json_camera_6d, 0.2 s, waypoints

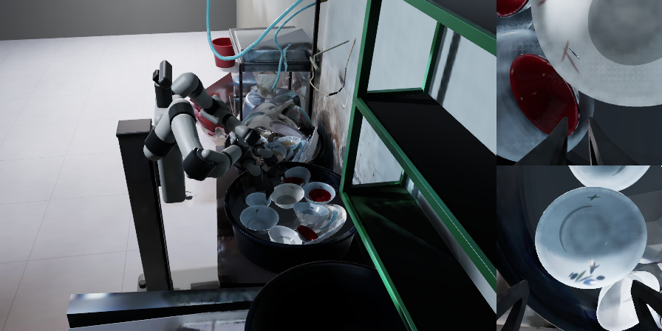R 27 132 1754, 1 82 57, 99 -10 13, 89. L 152 57 2011, 48 77 41, -81 58 -13, 17. Camera 1352, 0 -83 -56
{"right": {"position": [0.027, 0.132, 1.754], "rotation": [-0.168, -0.558, 0.812, 0.986, -0.103, 0.133], "gripper": 0.089}, "left": {"position": [0.152, 0.057, 2.011], "rotation": [0.336, 0.273, -0.901, -0.808, 0.575, -0.127], "gripper": 0.017}}

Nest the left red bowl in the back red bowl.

{"right": {"position": [0.027, 0.132, 1.754], "rotation": [-0.168, -0.558, 0.812, 0.986, -0.103, 0.133], "gripper": 0.089}, "left": {"position": [0.157, 0.064, 2.013], "rotation": [0.331, 0.274, -0.903, -0.812, 0.569, -0.125], "gripper": 0.018}}
